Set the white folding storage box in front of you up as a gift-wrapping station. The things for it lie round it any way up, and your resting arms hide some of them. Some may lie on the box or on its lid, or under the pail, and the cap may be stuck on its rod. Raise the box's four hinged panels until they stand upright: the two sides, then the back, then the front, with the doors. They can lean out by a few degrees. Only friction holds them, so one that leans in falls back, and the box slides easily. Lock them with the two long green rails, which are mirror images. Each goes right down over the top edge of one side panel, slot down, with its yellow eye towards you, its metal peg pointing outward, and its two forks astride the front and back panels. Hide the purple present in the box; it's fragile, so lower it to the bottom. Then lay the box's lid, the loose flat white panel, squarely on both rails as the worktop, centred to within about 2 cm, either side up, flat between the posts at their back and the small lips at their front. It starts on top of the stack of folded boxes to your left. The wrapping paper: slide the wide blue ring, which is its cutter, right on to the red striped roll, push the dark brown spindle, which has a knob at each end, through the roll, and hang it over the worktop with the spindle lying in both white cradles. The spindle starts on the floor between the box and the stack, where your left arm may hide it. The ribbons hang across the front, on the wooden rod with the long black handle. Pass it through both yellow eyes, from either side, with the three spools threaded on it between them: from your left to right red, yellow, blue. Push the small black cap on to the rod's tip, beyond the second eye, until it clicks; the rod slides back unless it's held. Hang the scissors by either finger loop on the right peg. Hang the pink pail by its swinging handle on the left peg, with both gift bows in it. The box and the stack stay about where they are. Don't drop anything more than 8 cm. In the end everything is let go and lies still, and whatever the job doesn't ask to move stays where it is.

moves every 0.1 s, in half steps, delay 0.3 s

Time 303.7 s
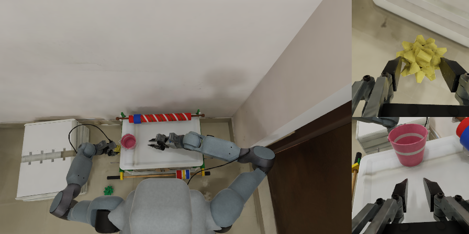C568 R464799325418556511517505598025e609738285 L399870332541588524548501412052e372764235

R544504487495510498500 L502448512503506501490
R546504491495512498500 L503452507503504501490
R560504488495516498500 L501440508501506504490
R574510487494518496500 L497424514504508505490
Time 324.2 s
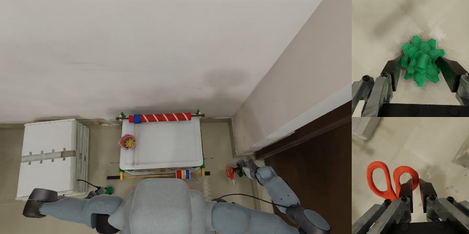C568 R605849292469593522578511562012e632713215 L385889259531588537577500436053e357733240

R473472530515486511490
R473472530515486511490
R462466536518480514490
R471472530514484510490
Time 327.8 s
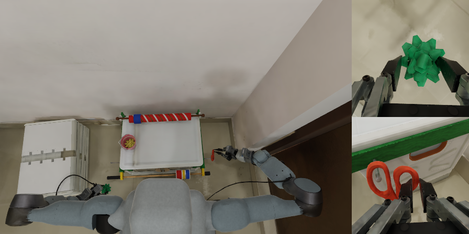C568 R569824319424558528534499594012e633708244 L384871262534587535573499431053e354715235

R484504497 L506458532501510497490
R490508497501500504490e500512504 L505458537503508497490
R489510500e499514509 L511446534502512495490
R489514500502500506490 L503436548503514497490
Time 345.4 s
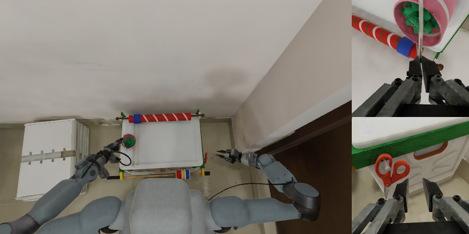C568 R573823315418550528533501594023e633713240 L426782327533563570413549497004e360691206

L421504483501512513496
L447504490498506507496
L447504490498504507496
L441500484499510509496
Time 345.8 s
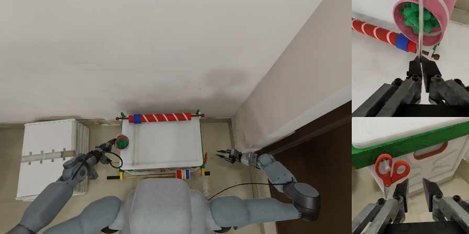C568 R573823315418550528533501594023e633713240 L416776324535565568410543506004e365685198

L419502484500510511496
L445502491500506506496
L446506488499506509496e508478503
L440510482500510511496e508474505
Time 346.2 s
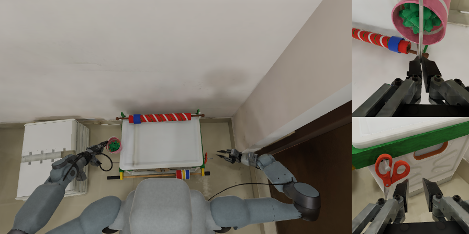C568 R573823315418550528533501594023e633713240 L405777321536567565408538512004e368681195

L420510481501510515496
L448506487499506509496
L464526484502504510496
L469548473504506518496
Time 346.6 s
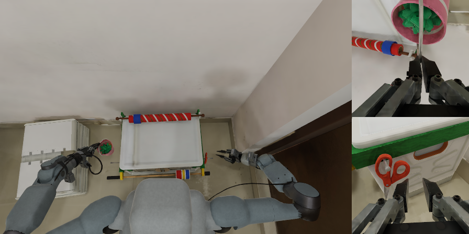C568 R573823315418550528533501594023e633713240 L393778318536569562407531519004e370677194

L465560464503506520496
L481562467503506518496
L492568469504502518496e492490524
L503572469504502518496e489494532
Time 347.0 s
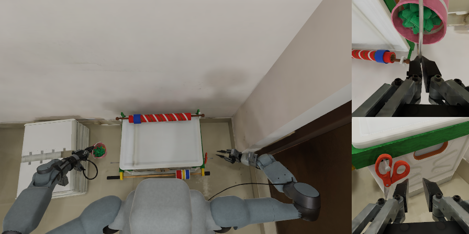C568 R573823315418550528533501594023e633713240 L385784314532571562405521525004e370676195

L509548473501502508496
L506544476501502508496
L500556477506504515496
L507572467504504516496
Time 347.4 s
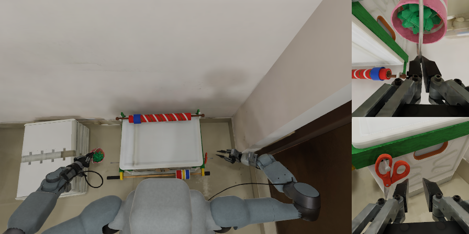C568 R573823315418550528533501594023e633713240 L382796308524573564404507527004e368675199

L506546476502502510496
L522540479501500504496
L530542482503500503496
L538546477501500502496e479520540
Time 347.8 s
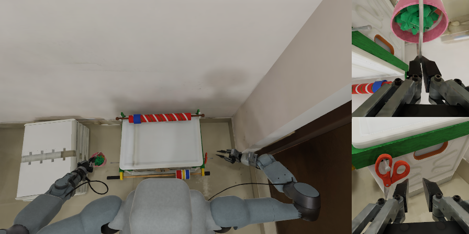C568 R573823315418550528533501594023e633713240 L382807304518573566404496529004e365677203

L524532484e485514534
L530516489500500496496
L528502496499498492496
L528498500499498492496
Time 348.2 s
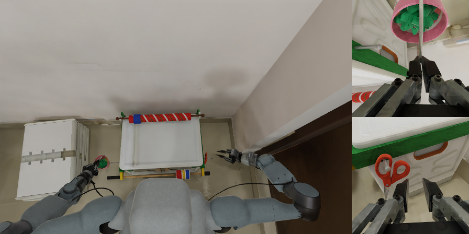C568 R573823315418550528533501594023e633713240 L386814301515572568405493529004e362681208

L526498501500498494496
L522498502
L520498501500498496496
L520498501500498494496
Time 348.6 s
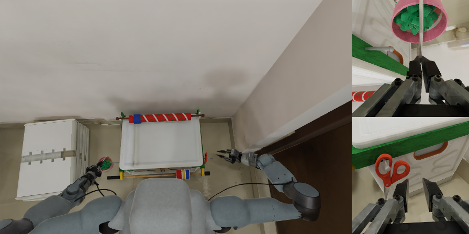C568 R573823315418550528533501594023e633713240 L391816300517572567404497528004e361682210

L520498501
L516498503
L509498501
L504500500
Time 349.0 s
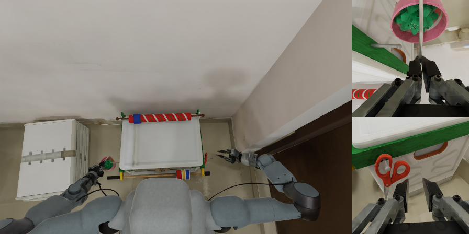C568 R573823315418550528533501594023e633713240 L394815300518572567404500526004e361682211

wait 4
L517502500499500498496
L530504501
L539504500
L534504500
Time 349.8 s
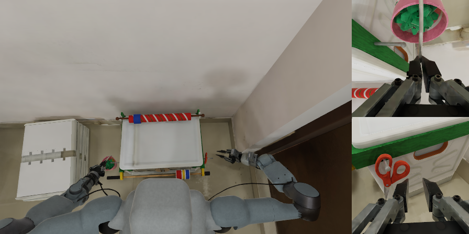C568 R573823315418550528533501594023e633713240 L395815300519571567404500526004e361683211

L523502500
L519504499
L516506498
L516508498
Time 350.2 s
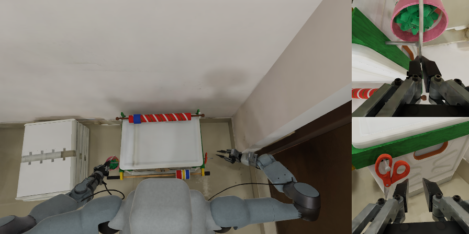C568 R573823315418550528533501594023e633713240 L402816300519571567404501526004e360685213

L510506498
L506510498
L501514497
L499516498
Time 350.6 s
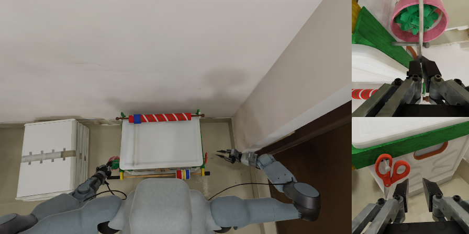C568 R573823315418550528533501594023e633713240 L405817300519571567404501526004e359687215

L496510500500500500520
L497504499500500500520
L497502499500500500517
L497502499500500500506
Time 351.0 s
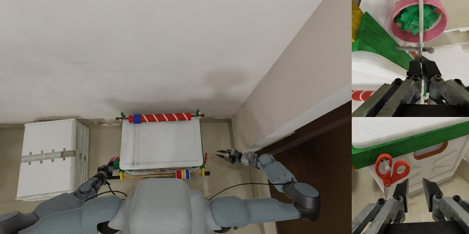C568 R573823315418550528533501594023e633713240 L406819300520571567404501527004e358689216

hold
hold
hold
hold
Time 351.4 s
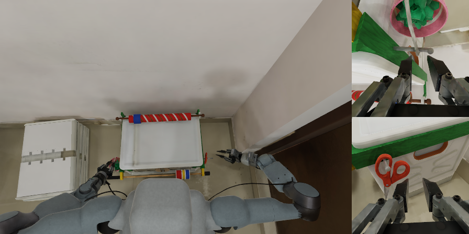C568 R573823315418550528533501594023e633713240 L405819300520571567404502527023e358689216

hold
hold
hold
hold
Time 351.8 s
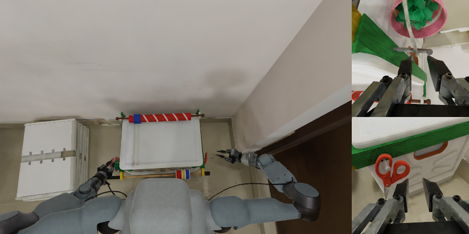C568 R573823315418550528533501594023e633713240 L405820300520571567404501527023e358689216

hold
hold
hold
hold
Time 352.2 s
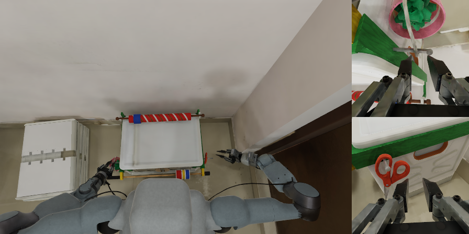C568 R573823315418550528533501594023e633713240 L405820300520571567404501527023e358689216

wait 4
L496480484
L492462469
L484448459500498500521
L483444455500500500521
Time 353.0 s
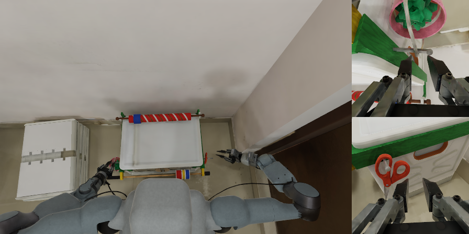C568 R573823315418550528533501594023e633713240 L405819300520571567404502527023e359688215

L479444455500500500515
L477448457
L487470477e528456489
L497492493e508484505
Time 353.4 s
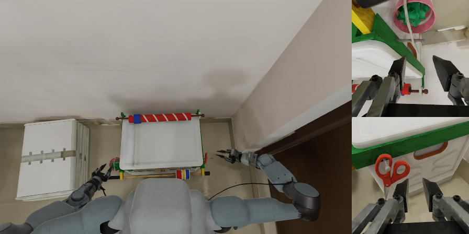C568 R573823315418550528533501594023e633713240 L401809291520571567404501527042e365676208

L504498500
hold
hold
hold
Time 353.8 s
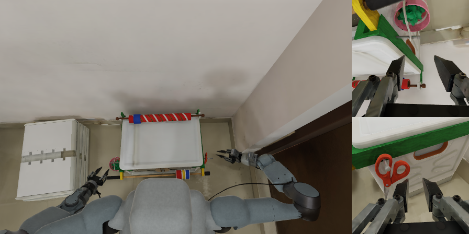C568 R573823315418550528533501594023e633713240 L399804287520571567404502527044e370667205

hold
hold
hold
hold
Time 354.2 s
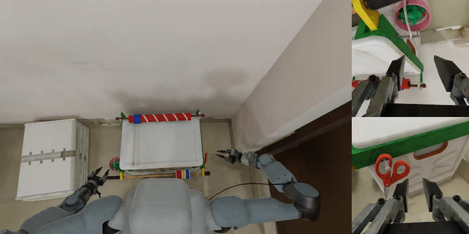C568 R573823315418550528533501594023e633713240 L399804287520571567404502527044e370667205

hold
hold
hold
hold
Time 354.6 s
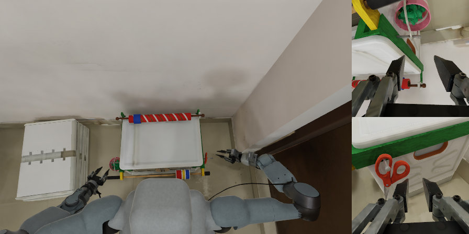C568 R573823315418550528533501594023e633713240 L399804287520571567404502527044e370667205

hold
hold
hold
hold
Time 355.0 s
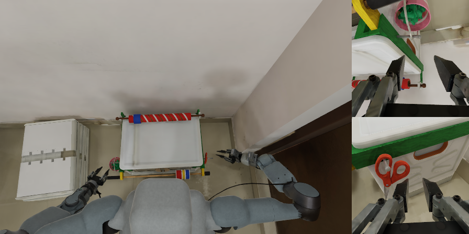C568 R573823315418550528533501594023e633713240 L399804287520571567404502527044e370667205

done
